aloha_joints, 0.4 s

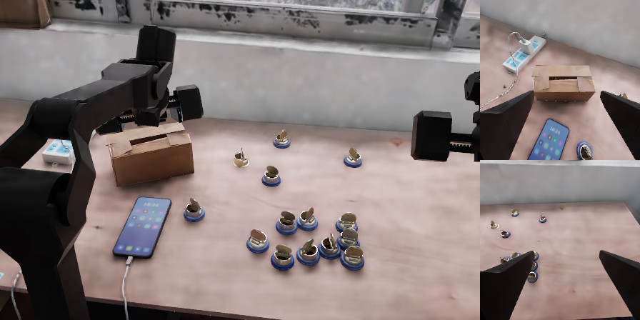R joints 0 69 75 -45 0 -1, 350 -230 279, 77 0 -64, 0 -100 1, 85. L joints 1 97 81 -26 -20 -17, 474 300 202, 69 36 -63, 46 -89 1, 86. Camera -197 -1 623, 79 14 -59, 18 -98 0
[0.024, 1.694, 1.416, -0.453, -0.348, -0.305, 1.00, -0.007, 1.213, 1.307, -0.791, -0.004, -0.010, 0.99]

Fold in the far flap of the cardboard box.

done
